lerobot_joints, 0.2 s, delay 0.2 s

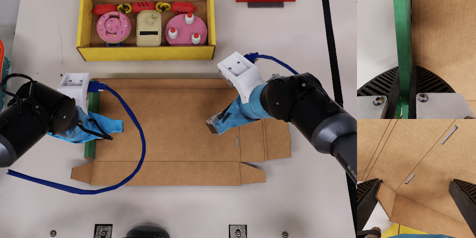R joints 18 97 -57 9 38 -23, 334 -150 179, 24 18 -95, -58 81 0, 96. L joints -26 96 -57 2 52 -27, 271 164 172, 7 0 -100, 0 -100 0, 10. Camera 122 -29 834, 27 1 -96, 0 -100 -1
{"right_j1.pos": 18.1, "right_j2.pos": 97.2, "right_j3.pos": -57.1, "right_j4.pos": 8.7, "right_j5.pos": 38.3, "right_j6.pos": -23.1, "right_grip.pos": 100, "left_j1.pos": -26.5, "left_j2.pos": 95.5, "left_j3.pos": -56.6, "left_j4.pos": 1.9, "left_j5.pos": 52.4, "left_j6.pos": -27.0, "left_grip.pos": 10}

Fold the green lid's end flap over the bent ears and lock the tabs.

{"right_j1.pos": 21.2, "right_j2.pos": 94.0, "right_j3.pos": -56.2, "right_j4.pos": 7.2, "right_j5.pos": 39.5, "right_j6.pos": -18.4, "right_grip.pos": 100, "left_j1.pos": -26.5, "left_j2.pos": 95.5, "left_j3.pos": -56.6, "left_j4.pos": 1.9, "left_j5.pos": 52.4, "left_j6.pos": -27.0, "left_grip.pos": 0}
